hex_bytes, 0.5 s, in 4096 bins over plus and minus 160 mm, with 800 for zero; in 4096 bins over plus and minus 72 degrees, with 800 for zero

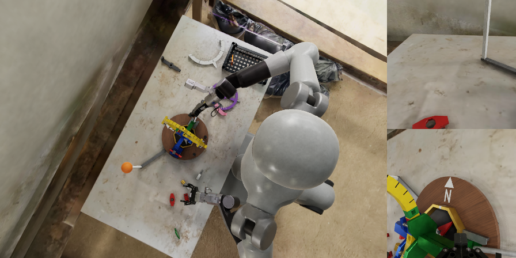R -16 1327 250, -64 69 -33, 30 62 72, 0. L -47 1386 -149, -88 47 10, 16 7 99, 68. Camera 1434, 0 99 13, 100 0 0

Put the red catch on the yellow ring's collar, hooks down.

800800800800800800FFF7356DA8168B97C871D012
